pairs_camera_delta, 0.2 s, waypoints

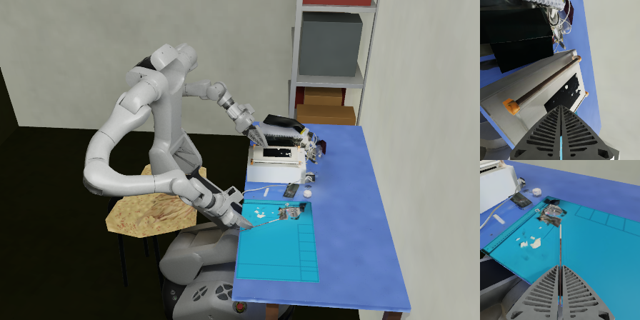R 38 264 1835, 61 46 64, 41 51 -76, 4. L 116 -69 2122, 66 75 5, 56 -45 -70, 0. Camera 1286, 0 -83 -56

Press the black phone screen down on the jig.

R: position x=+9 y=-40 z=-13 rotation rx=-1.4 ry=-4.7 rz=-2.2 grip=-4 | L: position x=+0 y=+0 z=+0 rotation rx=-0.1 ry=+0.0 rz=+0.0
